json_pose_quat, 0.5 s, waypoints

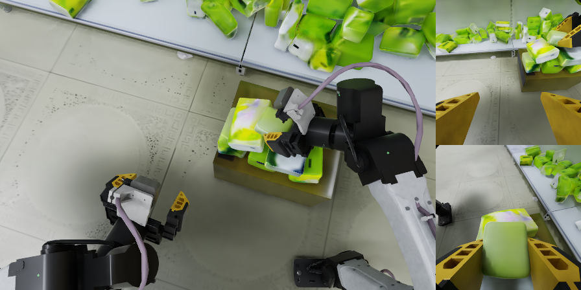R 310 -125 299, 38 72 -58, 89 -46 0, 52. L 168 114 317, 85 -29 -45, -34 -94 -2, 93. Camera 64 -10 891, 32 1 -95, 1 -100 0
{"right": {"position": [0.310, -0.125, 0.299], "rotation": [0.237, -0.759, -0.463, -0.392], "gripper": 0.052}, "left": {"position": [0.168, 0.114, 0.317], "rotation": [0.083, 0.838, -0.149, 0.519], "gripper": 0.093}}

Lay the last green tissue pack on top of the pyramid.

{"right": {"position": [0.307, -0.126, 0.297], "rotation": [0.236, -0.761, -0.461, -0.390], "gripper": 0.012}, "left": {"position": [0.168, 0.113, 0.317], "rotation": [0.084, 0.838, -0.149, 0.519], "gripper": 0.094}}
